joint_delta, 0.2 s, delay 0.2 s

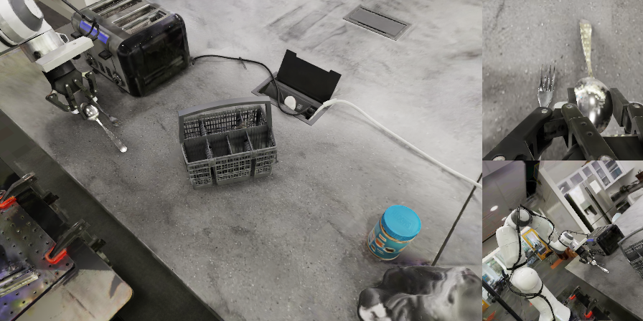R joints 18 20 10 -133 -40 130 -33, 429 134 72, 0 -49 -87, -100 -2 1, 39. Camera 153 -614 750, 47 38 -80, 62 -78 0

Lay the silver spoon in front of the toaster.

R519556493517454519554462
